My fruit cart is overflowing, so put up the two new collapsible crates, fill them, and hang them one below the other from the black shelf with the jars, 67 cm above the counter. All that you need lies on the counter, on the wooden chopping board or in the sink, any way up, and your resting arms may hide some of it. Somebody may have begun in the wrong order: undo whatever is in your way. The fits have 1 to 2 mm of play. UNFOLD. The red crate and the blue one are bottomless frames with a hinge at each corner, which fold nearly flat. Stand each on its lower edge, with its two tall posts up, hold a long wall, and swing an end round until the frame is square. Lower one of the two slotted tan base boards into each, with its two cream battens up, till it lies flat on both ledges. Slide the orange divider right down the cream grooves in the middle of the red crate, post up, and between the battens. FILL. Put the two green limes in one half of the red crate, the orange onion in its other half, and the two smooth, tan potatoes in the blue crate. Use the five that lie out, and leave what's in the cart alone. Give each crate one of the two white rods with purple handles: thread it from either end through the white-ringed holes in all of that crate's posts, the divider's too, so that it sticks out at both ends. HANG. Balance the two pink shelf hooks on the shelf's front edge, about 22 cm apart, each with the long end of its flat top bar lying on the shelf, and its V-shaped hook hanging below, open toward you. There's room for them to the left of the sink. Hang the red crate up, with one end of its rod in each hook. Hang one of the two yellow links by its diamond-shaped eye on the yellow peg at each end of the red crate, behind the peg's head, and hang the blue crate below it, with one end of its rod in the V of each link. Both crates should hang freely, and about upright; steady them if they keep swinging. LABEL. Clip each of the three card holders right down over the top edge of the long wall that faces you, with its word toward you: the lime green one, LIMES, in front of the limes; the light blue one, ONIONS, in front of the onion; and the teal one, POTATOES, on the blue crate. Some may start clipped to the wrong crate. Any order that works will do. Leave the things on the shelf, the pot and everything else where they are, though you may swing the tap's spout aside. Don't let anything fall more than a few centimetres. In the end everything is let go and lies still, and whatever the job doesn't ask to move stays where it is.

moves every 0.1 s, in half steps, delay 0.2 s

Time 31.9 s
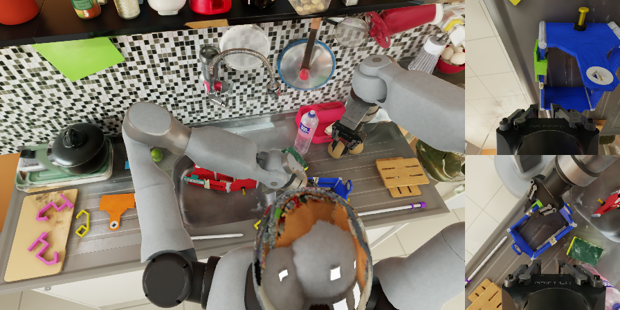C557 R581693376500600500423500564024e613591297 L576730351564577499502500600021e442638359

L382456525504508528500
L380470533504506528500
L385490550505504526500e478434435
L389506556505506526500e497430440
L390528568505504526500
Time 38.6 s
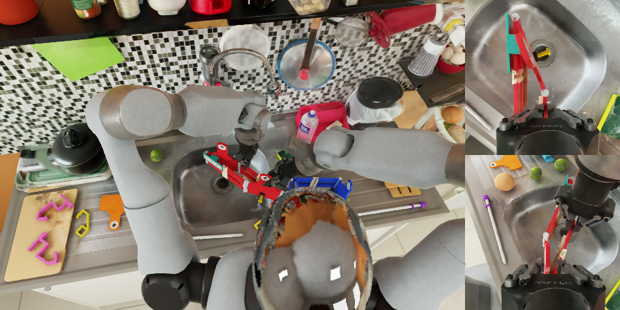C557 R524713361453586517532499595020e609590298 L511724381500600500565499576006e451596333

R496498502500500502495
R496498500500500502495
R496498500500500502495
R498498502
R498498502
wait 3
R497498490500482500495
R493498480500464500495
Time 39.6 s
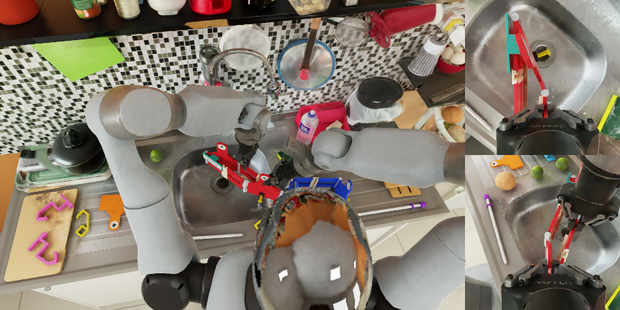C557 R524713360452586517531499595006e610591301 L510724381500600501565499576006e451596333

R495498478500460500495
R495498478500460500495
R497498476500458500495e517522525
R497498476500458500495e517524527
R499498478500460500495
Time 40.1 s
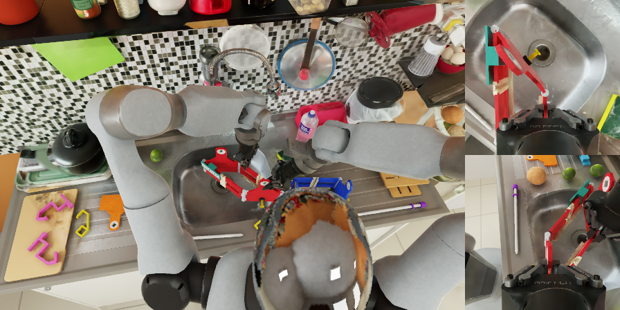C557 R523713355450587501499499600006e611593304 L511724381500600501565499576006e451596333

R501498478500460500495
R503500476500458500495
R505500478500458500495
R507500478500458500495e504522528
R509500478500458500495e506524528
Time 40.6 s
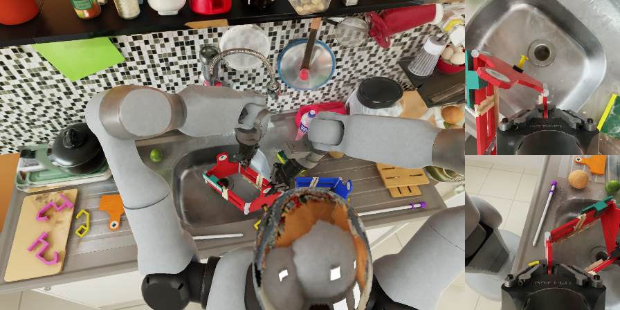C557 R524713349454587482462499592006e612598311 L511724381501600500565499576006e451596333

R509498480500462500495
R509498482500464500495
R509500484500466500495
R509500486500468500495
R502500492500482500495e505516514
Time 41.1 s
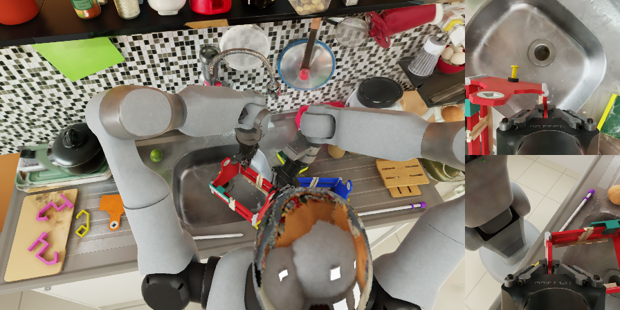C557 R528713343463587466432499573006e612602317 L511724380501600500565499576006e451596333

R498500498e510512507
hold
hold
hold
R498498500500500500525
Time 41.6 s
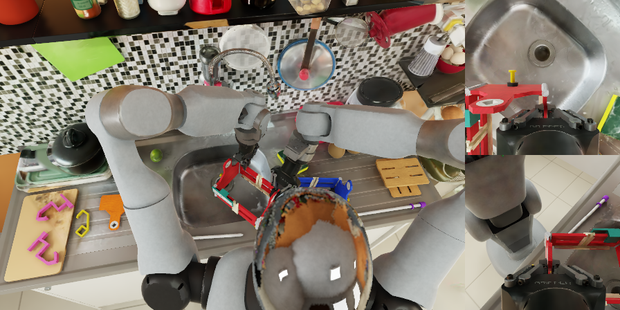C557 R529713342467587462424499565006e612604319 L510724381500600501565499576006e451596333

R498498500500500500525
R500500500500500500520
R502502498500500498506
hold
hold
hold
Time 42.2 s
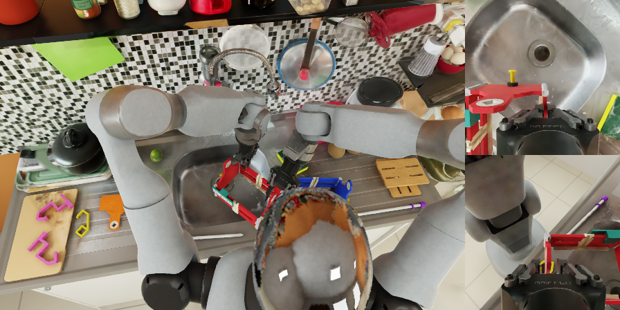C557 R528713342467587463424499565029e612604319 L510724381500600501565499576006e451596333

R508482508
R515464517
R520438531
R524424537
R520430537 Le483512509
R516444531 Le481514511
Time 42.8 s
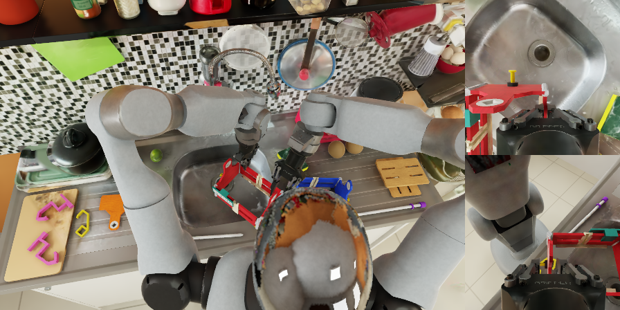C557 R532705345469587461423501564029e613603317 L511724381500600501565499576006e451597333

R509468517 L477514511500482500495
R502486508 L453526523500464502495
L426548532500450502495
L420560538500446500495
Re490490491 L418570535498446500495
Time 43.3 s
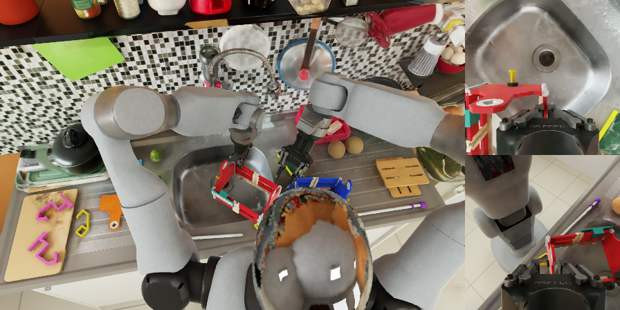C557 R535696349468587462424500565029e614601314 L505728384500600501551499586006e447600335

Re488488491 L424576536498448500495
R502502504 L428582534498450500495
R500502502 L430586532498454500495e488544535
L434590528500456502495e498544536
L434594530500458502495
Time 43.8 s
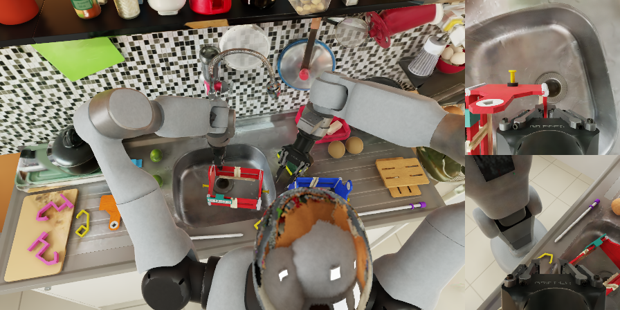C557 R535695350468587463424499565029e613600313 L486747392501600500507500600006e439610342

L445588521498464500495
L449580521498470502495e500548532
L473554513500484502495e519526525
L488534505
Re492492494 L500514498498500500517
